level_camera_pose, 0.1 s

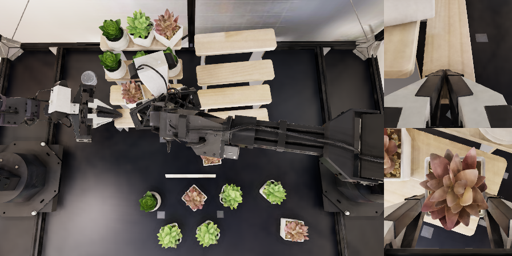R -68 576 193, -17 87 46, 94 0 33, 50. L -209 647 175, 92 39 3, 3 1 -100, 0. Camera 713, 0 98 21, 100 0 0
R483644298483587546594500533050 L448662294592539503503501400000

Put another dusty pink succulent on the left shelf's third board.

R483644299484587547594500533029 L447664292591541502503499400000
